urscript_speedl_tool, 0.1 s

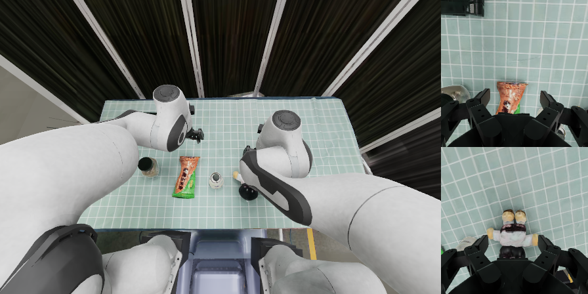R 162 713 231, 0 100 0, 96 0 -26, 85. L -141 717 321, 0 100 2, 100 0 1, 85. Camera 876, 0 93 38, 100 0 0

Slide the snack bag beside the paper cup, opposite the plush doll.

speedl(in_tool([0.002, 0.002, 0.004, 0.00, 0.00, 0.00]), a=5) # right
rq_move(1) # right
speedl(in_tool([0.000, 0.000, 0.000, 0.00, 0.00, 0.00]), a=5) # left
rq_move(0) # left
